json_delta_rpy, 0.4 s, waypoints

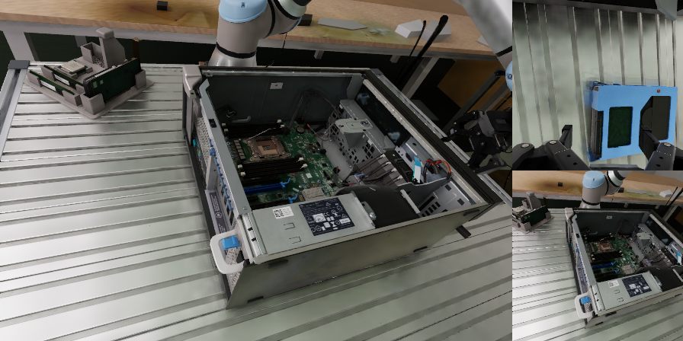R 460 441 74, -35 4 -93, -93 13 36, 77. Camera 747 -278 470, -58 36 -73, 32 93 20

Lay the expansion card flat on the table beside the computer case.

{"arm": {"position": {"x": 5.6, "y": -1.3, "z": 69.7}, "rotation": {"roll": -0.4, "pitch": -5.7, "yaw": 0.0}, "grip": 0.87}}
